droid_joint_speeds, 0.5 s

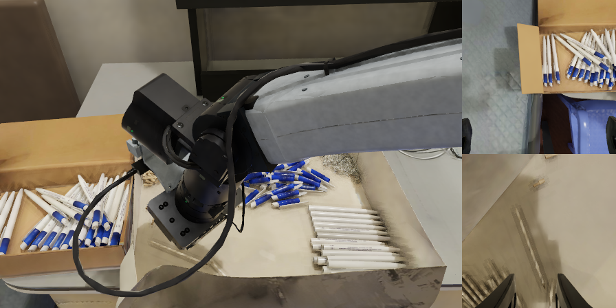R joints 53 115 87 -37 4 11, 296 42 70, 31 29 -91, 66 -75 -1, 29. L joints 12 77 98 -83 6 11, 279 375 301, 47 -1 -88, 0 -100 1, 98. Camera -34 -11 492, 74 -3 -67, -7 -100 -3

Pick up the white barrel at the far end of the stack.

[-0.23, 0.19, -0.13, 0.69, -0.60, -0.70, 0.71, 0.00, 0.00, 0.00, 0.00, 0.00, 0.00, 0.00]
